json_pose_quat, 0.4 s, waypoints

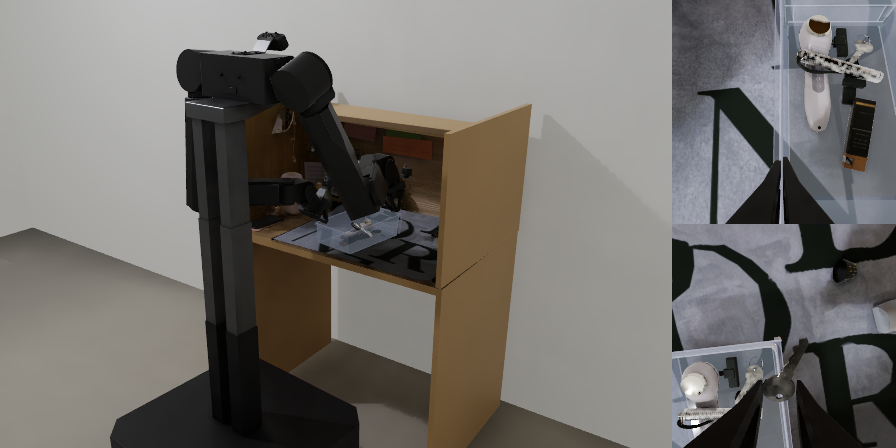R 581 -172 110, 32 -9 -94, -19 -98 3, 26. L 418 -8 73, 62 -4 -79, -7 -100 -1, 1. Base. Camera -1095 -1338 795, 72 61 -34, 65 -76 0
{"right": {"position": [0.581, -0.172, 0.110], "rotation": [0.030, 0.982, -0.091, 0.164], "gripper": 0.026}, "left": {"position": [0.418, -0.008, 0.073], "rotation": [0.009, 0.944, -0.035, 0.327], "gripper": 0.001}, "base": [0.000, 0.000, 0.000]}

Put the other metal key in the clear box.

{"right": {"position": [0.554, -0.118, 0.053], "rotation": [0.008, 0.992, -0.114, 0.047], "gripper": 0.022}, "left": {"position": [0.418, -0.009, 0.073], "rotation": [0.011, 0.945, -0.034, 0.326], "gripper": 0.000}, "base": [0.000, 0.000, 0.001]}
